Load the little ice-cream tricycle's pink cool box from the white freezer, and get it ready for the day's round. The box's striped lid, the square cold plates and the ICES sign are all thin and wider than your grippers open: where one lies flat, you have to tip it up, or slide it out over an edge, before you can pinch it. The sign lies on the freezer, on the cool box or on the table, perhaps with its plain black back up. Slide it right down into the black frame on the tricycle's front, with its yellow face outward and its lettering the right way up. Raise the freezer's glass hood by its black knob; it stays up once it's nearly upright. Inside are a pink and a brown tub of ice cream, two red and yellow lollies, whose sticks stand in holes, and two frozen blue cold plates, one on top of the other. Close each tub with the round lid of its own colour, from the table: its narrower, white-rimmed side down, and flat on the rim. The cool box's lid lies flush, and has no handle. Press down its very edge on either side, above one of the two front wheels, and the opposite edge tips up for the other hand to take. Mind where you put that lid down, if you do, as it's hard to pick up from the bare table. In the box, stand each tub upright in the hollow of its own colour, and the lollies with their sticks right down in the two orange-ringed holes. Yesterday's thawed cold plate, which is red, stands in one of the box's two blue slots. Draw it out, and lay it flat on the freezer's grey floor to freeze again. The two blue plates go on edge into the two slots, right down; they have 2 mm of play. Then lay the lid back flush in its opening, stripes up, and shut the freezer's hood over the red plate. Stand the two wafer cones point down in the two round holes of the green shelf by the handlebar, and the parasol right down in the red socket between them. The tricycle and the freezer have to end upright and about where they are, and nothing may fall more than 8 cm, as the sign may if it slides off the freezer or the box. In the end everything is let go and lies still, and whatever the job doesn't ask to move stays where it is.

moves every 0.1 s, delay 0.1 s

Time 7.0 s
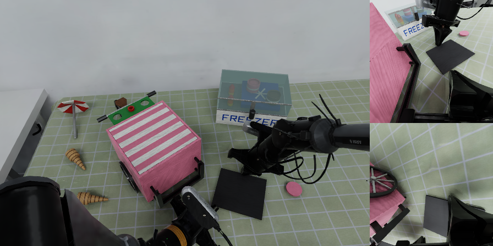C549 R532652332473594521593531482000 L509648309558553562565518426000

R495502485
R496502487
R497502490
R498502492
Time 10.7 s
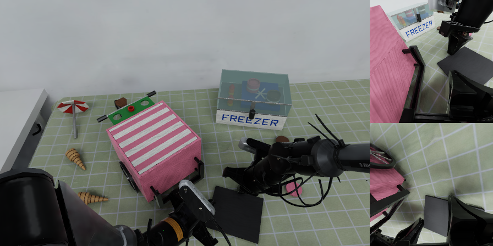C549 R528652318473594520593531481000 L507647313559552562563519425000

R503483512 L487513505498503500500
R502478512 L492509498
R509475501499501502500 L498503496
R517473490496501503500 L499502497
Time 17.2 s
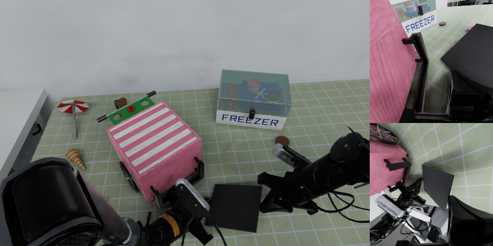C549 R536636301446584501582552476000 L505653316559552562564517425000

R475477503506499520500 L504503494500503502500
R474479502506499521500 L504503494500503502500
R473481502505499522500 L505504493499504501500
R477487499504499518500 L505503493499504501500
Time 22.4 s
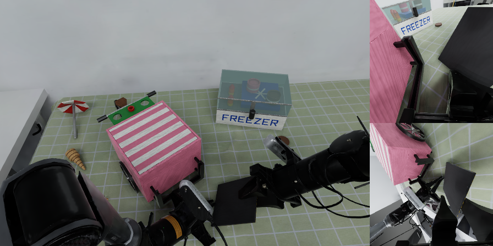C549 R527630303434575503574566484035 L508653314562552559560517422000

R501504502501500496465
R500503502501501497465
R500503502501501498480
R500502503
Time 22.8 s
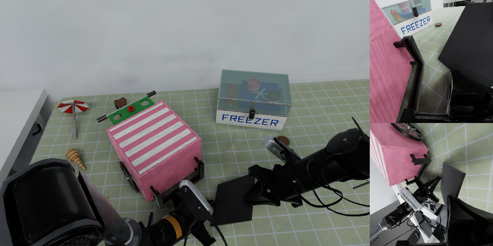C549 R527630302436577502575564484005 L508653314562552559560517422000

R500502502
R500501502
hold
hold
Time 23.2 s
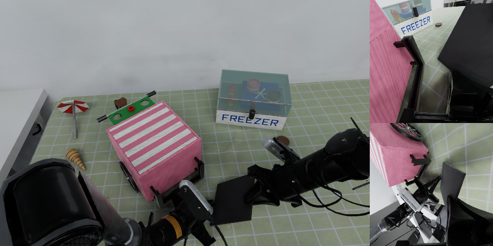C549 R527631303436577503576563484005 L508653314561552559560517422000

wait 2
L498496501
L496492502
L494489502
L494486502
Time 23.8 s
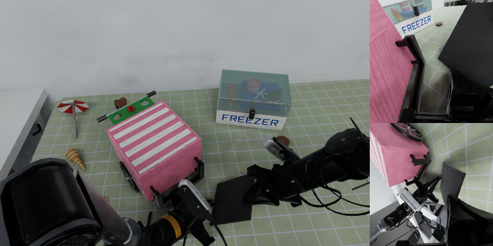C549 R527631303436577503576563484005 L506653314560553559561517423000

L503473497504506499530
L512460492506510497530
L520449489508514496520
L519455493509511495500
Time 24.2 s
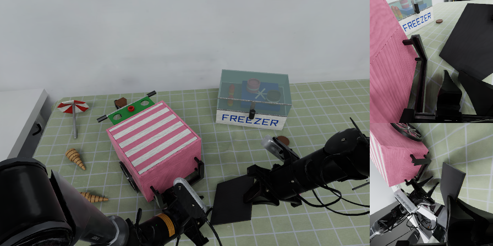C549 R527631303436577503576563484005 L504649313560557556558517421028

L514453492510512494500
L508449489511514494500
L506444487512516493500
R503489500499502501496 L494439484515518492500
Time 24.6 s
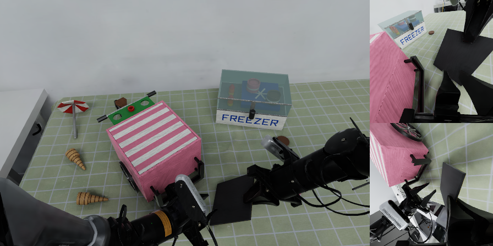C549 R527631303436577503576563484005 L506639309568553551548521415030

R506477499498503502496 L483435480517519491500
R502473497495505505496 L477440479517517492500
R497475493492506508496 L477447479517515492500
R494480490490506509496 L480454482515513492500
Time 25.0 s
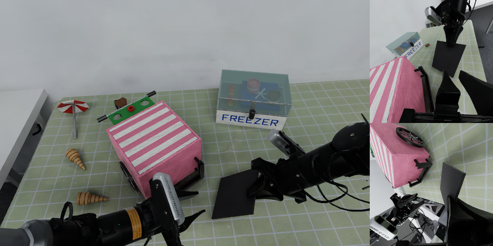C549 R528625304435576505574564478005 L498622303579543545533532411030

R489481489488507510496 L480456481515512492500
R484480489487509512496 L480455479516512492500
R483481489489508511496 L483459480515511492500
R481481488488508511496 L483460477515511493500
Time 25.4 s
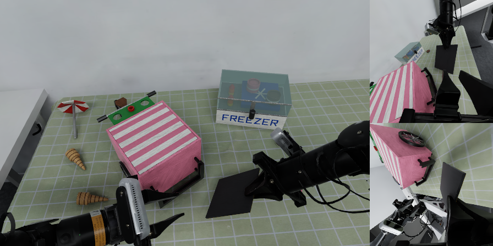C549 R526621303431572505567567466005 L490614300583536543528540413030

R479482486487508512496 L482459475516511494500
R480483485487506511496 L485463475514511494500
R477482483486507512496 L494473480510509496500
R474479482484508513496 L501481486506508496500
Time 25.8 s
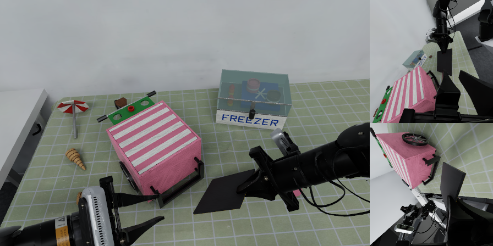C549 R520617302424565505555568451005 L482605295587527541524550417030

R471477481483510514496 L504485490505506497500
R470476482482510515496 L504486492504505497500
R471477483483510514496 L505487493504504497500
R475479486485509512496 L505486494504504497500
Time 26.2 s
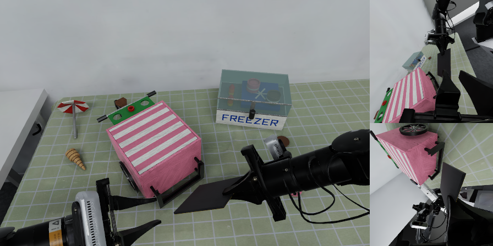C549 R512612299418557505541565436005 L482604294588527540523550416030

R480482488487508511496 L504488495504504497500
R487487491491505508496 L503492497503503498500
R489488492492503507496 L502495499
R490489492493503506496 L500497501
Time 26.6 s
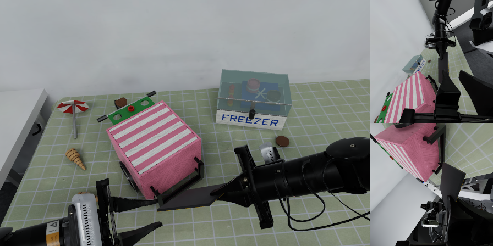C549 R507608297414551506530560426005 L483602292590523537521551417030

R490488492493503506496 L500499501
R490489492494503506496
R490489492494502506496
R491489491494502506496
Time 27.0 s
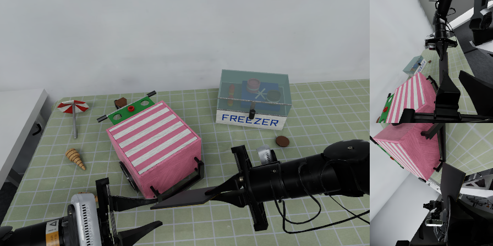C549 R504606296413548507525557422005 L483601292590523537521552417030

R492489492494502506496
R494491493495501505496
R496492494497500504496
R497493494498499503496
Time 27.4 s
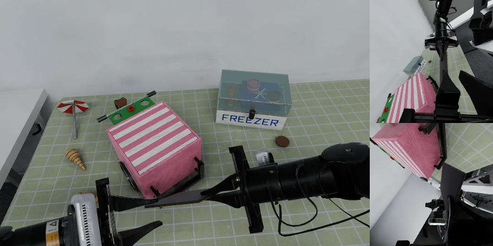C549 R503605296412546508521555419005 L483601292590523537521553418030

R497494494498499503496
R498494494498499503496
R498494494498499503496
R498494495498499503496
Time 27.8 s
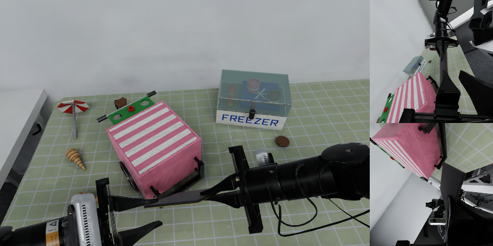C549 R502605296411546508521555419005 L483601292590523537521553418030

R498496495
R498497496
R499499497
hold
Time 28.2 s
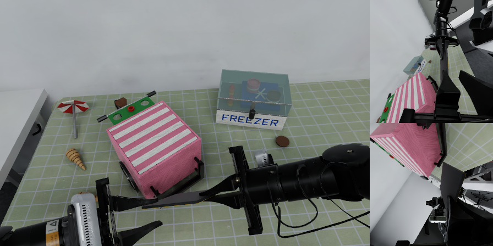C549 R502603295410544507520554418005 L483601292590523537521553418030

hold
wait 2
L507501504499499501500
L514502507
L513502507
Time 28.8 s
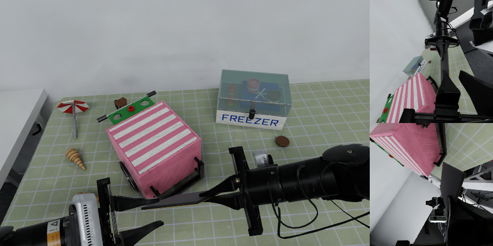C549 R502603294410544507520554418005 L485601292590523537521553418030

L512503508
L511503507
L511504506
L507502505
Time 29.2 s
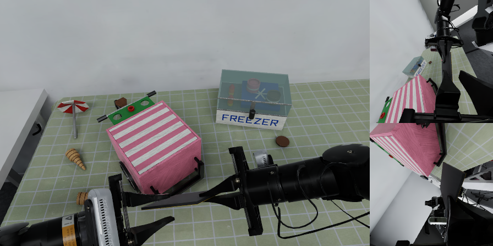C549 R502603294410544507520554418005 L489602294590523538521552417030

L506502504
L507502503
L509503503
L508503503
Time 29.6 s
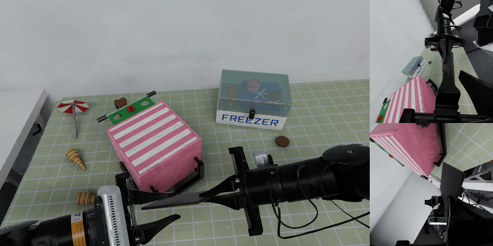C549 R502603294410544507520554418005 L491603296589524538521552417030

L506502503
L505501503
L504501502500500501471
L503501501500500501471
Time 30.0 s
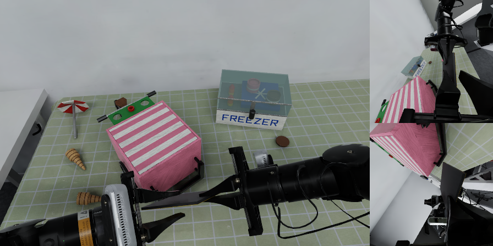C549 R502603294410544507520554418005 L493603296589524538522552417016

L502501500500500501485
hold
hold
hold
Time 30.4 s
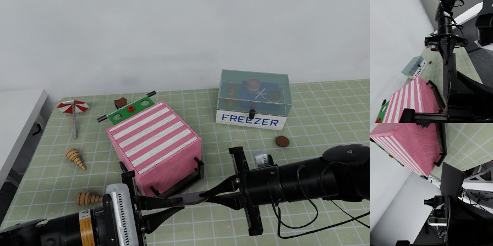C549 R502603294410544507520554418005 L493603297589524539522552418005

hold
hold
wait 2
R500499500501500500514
R500499500501500500513
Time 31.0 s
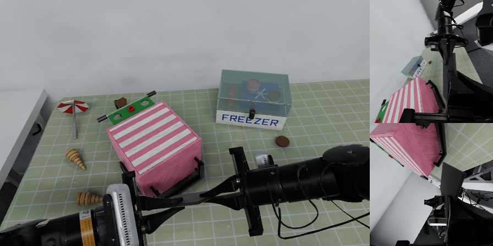C549 R502604294410544507520554418006 L493603296589524539522552417005

R500499501500500500509
hold
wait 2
R511496501
R521491501
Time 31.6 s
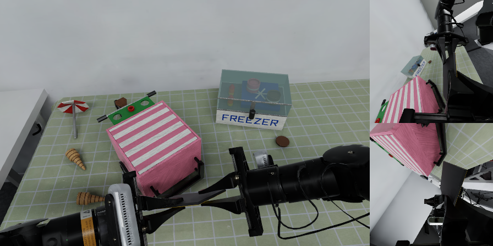C549 R502603294410543507520554418016 L493604297589525539521552417005

R529488499
R532488497
R523494497506500493500 L499493512498494500496
R515499498511501487500 L498487523496487500496
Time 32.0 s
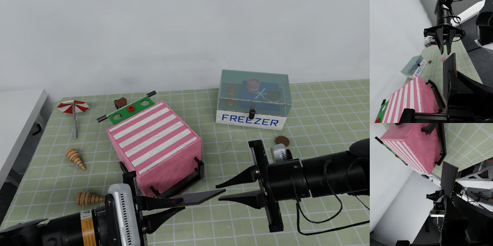C549 R510598294410543507519555419016 L493603297589525539521552417005

R510503501514503484500 L499485528493483501496
R510504505516504482500 L499486527492481502496
R510506508518505483500 L500489522491483503496
R510506509519505483500 L501491517490484504496
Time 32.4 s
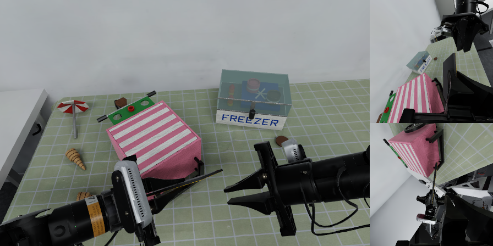C549 R513599292419557516530563428016 L493599305580530552535547419005

R511506510520505484500 L501493514489486504496
R512507511520505484500 L502495511489487505496
R513508513521504485500 L501495510489488505496
R514509513521504486500 L502496509489489506496
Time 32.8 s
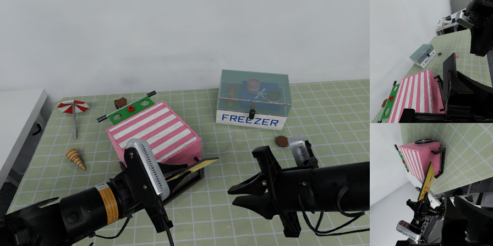C549 R515600293429564528539570440016 L494597309571539559544540420005

R515510514521503487500 L501498508489490507496
R515510515522503488500 L501500508488490508496
R515510516523501489500 L500501508486490508496
R515509516524500490500 L500501509485490508496
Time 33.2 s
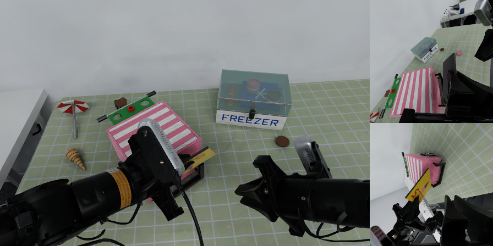C549 R520606296441567545551574456016 L495595313560552561552533421005

R516508518525499490500 L498501511484491509496
R516507518525498491500 L497501512483492509496
R517506518524497492500 L496503513482493509496
R516506517524495492500 L494504513482494509496
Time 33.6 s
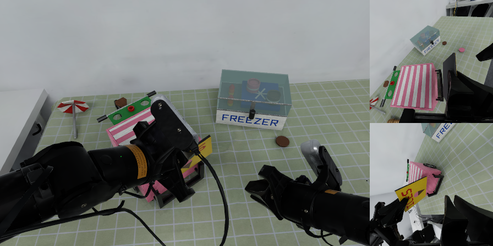C549 R526610300448563558560575472016 L496595316550565557557525422005

R519505518524494492500 L493506511483496508496
R521504519525493491500 L492506510483497507496
R523502518524491491500 L491508510484498507496
R523501516522489491500 L490509510484499507496
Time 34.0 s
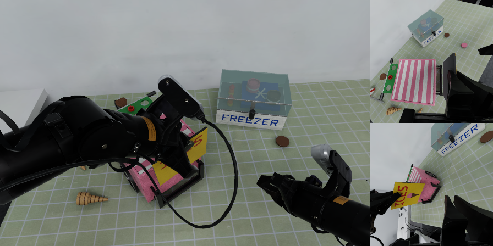C549 R534613305451552570568573493016 L494596321541578546561515422005

R512501508514490494500 L492507506489500505496
R509501504511489494500 L493509503491501505496
R510501503509491495500 L494510501492501504496
R512501503508492496500 L494511501493501504496
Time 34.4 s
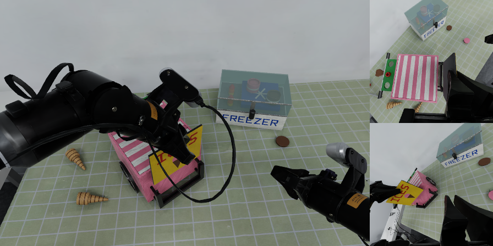C549 R542612310450542576575565513016 L492599324536586536561508421005

R508501501506492496500 L494509500494501504496
R502502499503493498500 L496508499496501503496
R497503497501495500500 L497509498497501502496
R496502497500496501500 L498509498
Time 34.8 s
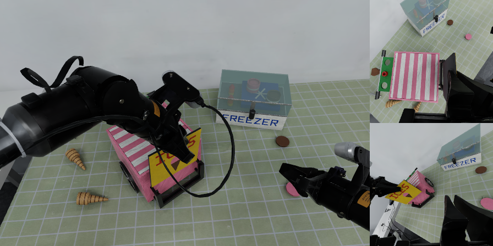C549 R545613311448541575577561519016 L491602325533588533561506421005

R496502497 L497510498
R496502497 L497512498
R496502497 L498511498
R497502497 L498508498
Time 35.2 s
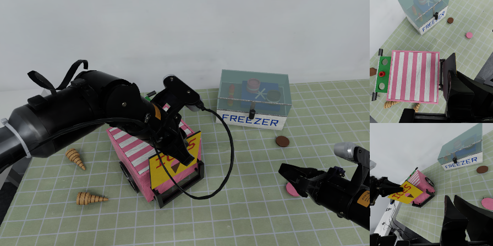C549 R544613311447541574576561520016 L491604325533589532561506421005

R498502498 L498505498
L498504498
L498503498
L498503498
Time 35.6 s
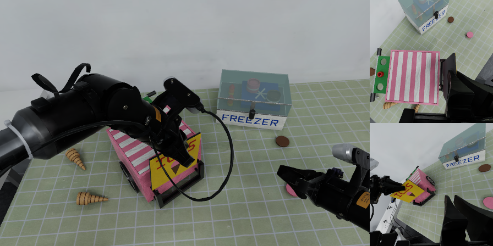C549 R544613310446541573576562521016 L491605325533589532561506421005

L498502498
hold
hold
hold
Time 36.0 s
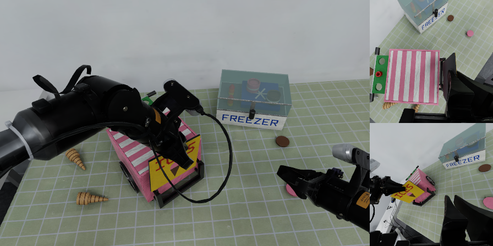C549 R544613310446541573576562522016 L491606324533589531560505420005

hold
L500501500501500499496
L500504500501501498496
L501506500
L502505501
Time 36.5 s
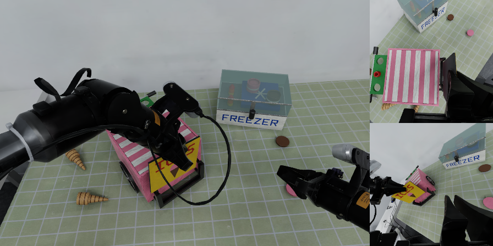C549 R544613310446541573576562522016 L491608324533589531560505420005

L504502503
L506500504
L506500504
L507499505
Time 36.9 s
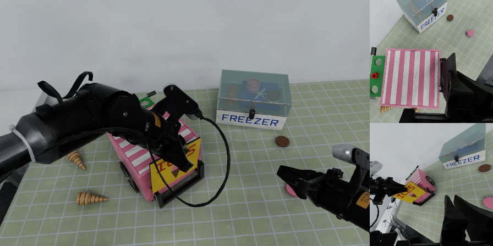C549 R544613310446541573576562522016 L491609325534589531560505420005

L507498504
L507498502
L506498500
L506498500
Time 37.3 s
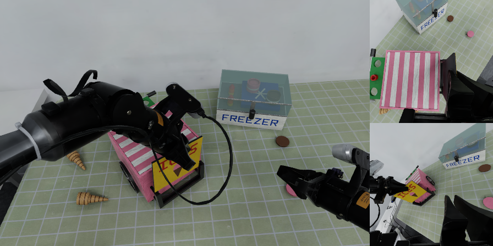C549 R544613310446541573576562522016 L492609325534589531560504420005

L506498500
L506498500
L505499501
L504499503
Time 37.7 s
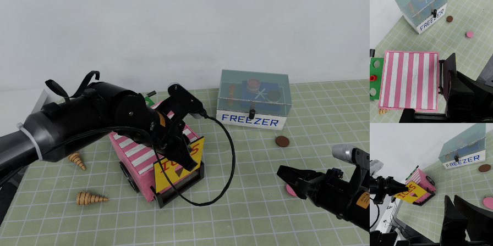C549 R544613310446541573576562522016 L493609325534589531560505420005

L503499504
L502499504501500499496
L502499504
L503499504
L504499503
L503499503
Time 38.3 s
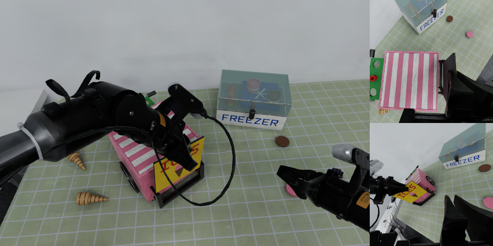C549 R544613310446541573576562522016 L493609325534589531560505420005

L503499503
L503499503
L503499503
L501499502
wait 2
